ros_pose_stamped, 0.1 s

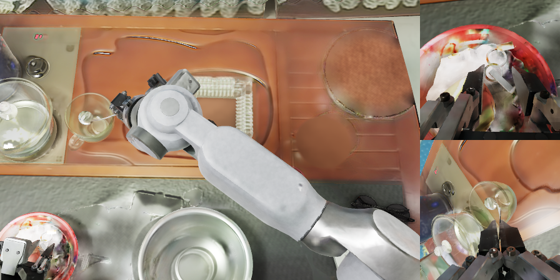R 506 266 187, 31 49 -81, -34 -75 -58, 5. L 242 367 75, 64 -1 -77, 0 -100 0, 31. Camera 120 3 1125, 36 7 -93, 20 -98 0
right_pose: {position: {x: 0.5062, y: 0.2662, z: 0.1870}, orientation: {x: -0.929, y: 0.212, z: -0.100, w: 0.288}}
right_gripper: {position: 0.0054}
left_pose: {position: {x: 0.2422, y: 0.3667, z: 0.0751}, orientation: {x: 0.939, y: -0.001, z: 0.343, w: 0.002}}
left_gripper: {position: 0.0306}

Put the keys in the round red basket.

right_pose: {position: {x: 0.5054, y: 0.2650, z: 0.1638}, orientation: {x: -0.929, y: 0.212, z: -0.099, w: 0.285}}
right_gripper: {position: 0.0000}
left_pose: {position: {x: 0.2412, y: 0.3667, z: 0.0688}, orientation: {x: 0.940, y: -0.002, z: 0.341, w: 0.003}}
left_gripper: {position: 0.0000}
